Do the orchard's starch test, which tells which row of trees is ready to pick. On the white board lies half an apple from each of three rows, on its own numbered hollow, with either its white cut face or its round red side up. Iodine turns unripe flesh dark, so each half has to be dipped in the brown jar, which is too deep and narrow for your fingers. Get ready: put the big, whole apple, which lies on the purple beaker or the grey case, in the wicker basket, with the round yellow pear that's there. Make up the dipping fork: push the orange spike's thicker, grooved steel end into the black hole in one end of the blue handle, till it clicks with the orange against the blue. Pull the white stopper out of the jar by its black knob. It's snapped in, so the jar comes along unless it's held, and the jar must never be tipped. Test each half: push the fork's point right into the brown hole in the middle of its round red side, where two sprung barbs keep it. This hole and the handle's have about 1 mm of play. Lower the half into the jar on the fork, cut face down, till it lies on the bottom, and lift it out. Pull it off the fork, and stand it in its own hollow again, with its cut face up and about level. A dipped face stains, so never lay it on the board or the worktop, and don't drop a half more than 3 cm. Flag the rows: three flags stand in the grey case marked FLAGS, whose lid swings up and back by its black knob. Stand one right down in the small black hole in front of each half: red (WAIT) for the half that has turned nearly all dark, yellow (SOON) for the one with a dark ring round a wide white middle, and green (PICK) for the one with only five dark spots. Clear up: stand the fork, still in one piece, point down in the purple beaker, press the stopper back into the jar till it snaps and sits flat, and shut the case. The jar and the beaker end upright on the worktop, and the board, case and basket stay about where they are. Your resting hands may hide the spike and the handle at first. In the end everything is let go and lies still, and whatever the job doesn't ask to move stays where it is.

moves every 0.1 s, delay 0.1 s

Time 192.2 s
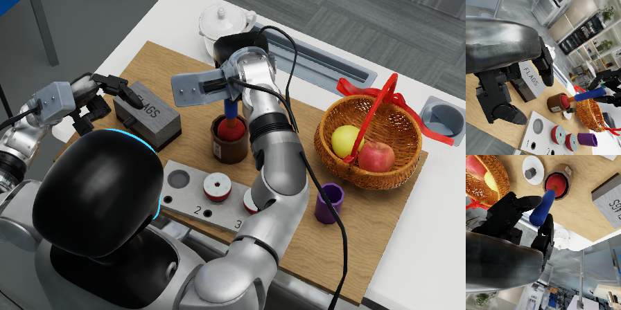C556 R497744450509600503454501589021e513716386 L452756441580548464448525418066e403745391

R503469498500502504490 L501499500500500499505
R513476493502507516490 L501499500500500500505
R521481488505512527490 L501500500500500500505
R524484481507515537490 L501500500500500500505
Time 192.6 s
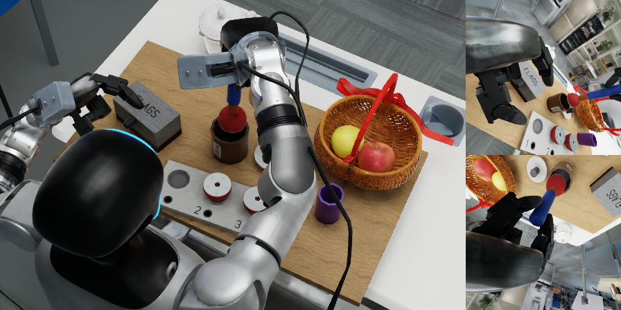C556 R501736448499600504460496592021e517713384 L452756441580548463448525418066e403746391

R520482478510515540490
R511480467511516542490
R504479457512516542490
R491483450512516541490 L512495500495502497500
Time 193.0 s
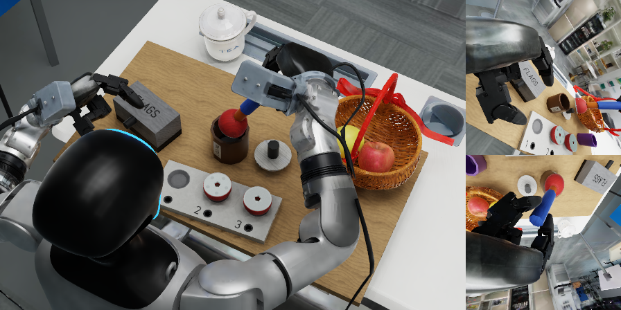C556 R510735438455588517490477597021e530725370 L452756441580547464448525418066e403746392

R483487449513516541490 L524491499489504493500
R481497456513517540490 L539485498480507488500
R485505463513519539490 L547484496475508487500
R498513479513518537490 L548484496474509487500
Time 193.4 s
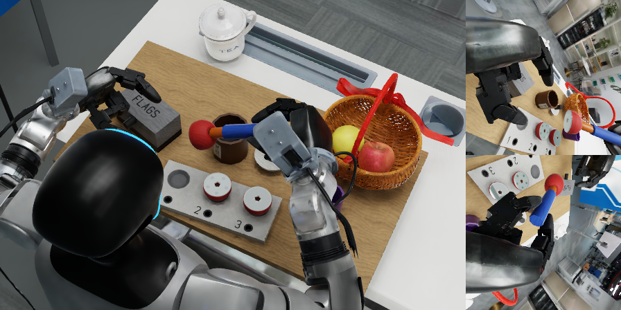C556 R505739420423548541531473591021e528745349 L464750442583530452446518418067e409747397

R512519490512518536490 L545487495475508488500
R519518499511514529490 L535491497480507491500
R519519502508512523490 L528494498483505493500
R511510501506506512490 L515498499490503497500
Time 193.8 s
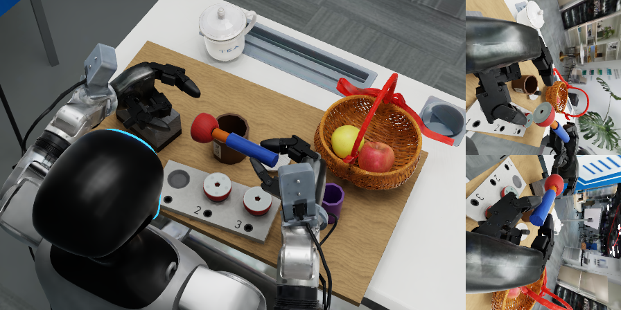C556 R510746418422513561558481579021e517756339 L478745441580505440440506420067e417748402

R503504499503502506490 L507501499495501499500
R498499498 L502501499
R496499498
R496499498 L502500499
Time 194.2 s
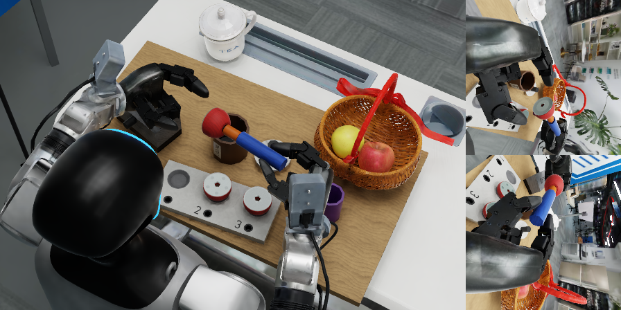C556 R511748418423508563561482577021e514757338 L480745441580502440440503420067e419748403

R496499498 L502500499
R496499498
R497498499
R497498499
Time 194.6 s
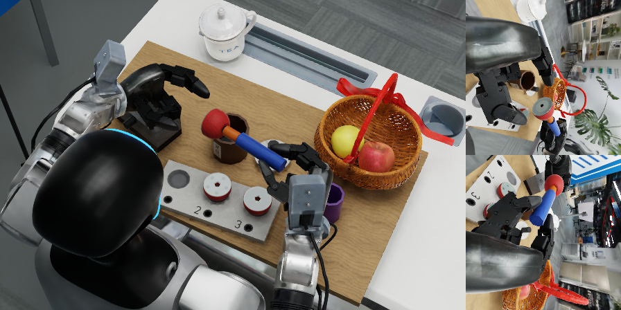C556 R511748418423507563561482577021e514757338 L480745440580502440440503420067e419748403

R498499500
hold
hold
hold
